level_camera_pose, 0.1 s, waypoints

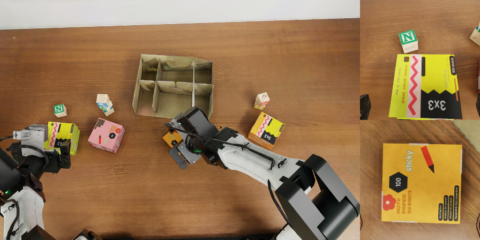R 28 860 263, -30 91 30, 73 1 69, 100. L -357 804 248, 3 61 79, 100 1 -5, 100. Camera 899, 1 93 37, 100 -1 0
R507715316470591530573501569100 L411701312503561579600501495100

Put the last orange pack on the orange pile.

R506713318470590533574500567100 L412701312508557582600499491100
